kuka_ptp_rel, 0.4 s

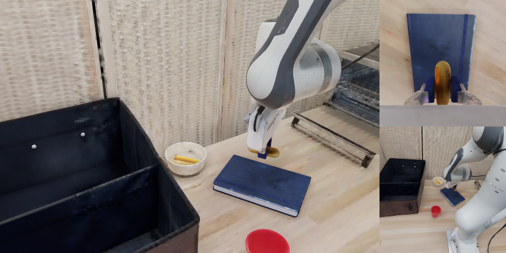R joints 15 3 -15 -158 2 160 13, 392 3 111, -1 0 -100, -51 86 1, 21. Camera -89 508 559, 74 -46 -50, -52 -85 0

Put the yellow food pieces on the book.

PTP_REL {A1 -5.21, A2 11.62, A3 7.42, A4 1.59, A5 10.96, A6 10.21, A7 -8.20}
GRIP(16.6)
